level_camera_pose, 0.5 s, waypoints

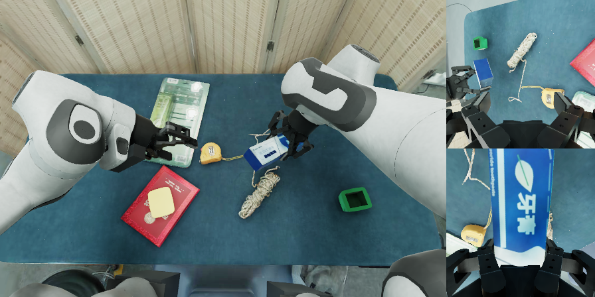R 151 710 291, -39 88 -26, 57 1 -82, 54. L -106 601 239, 64 77 -2, -77 63 -9, 85. Camera 870, -1 93 38, 100 1 0
R538678323461588474557501418054 L473650310564577498423563491085

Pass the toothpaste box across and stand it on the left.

R508666310433575500500500400014 L486647310574567498433575500085
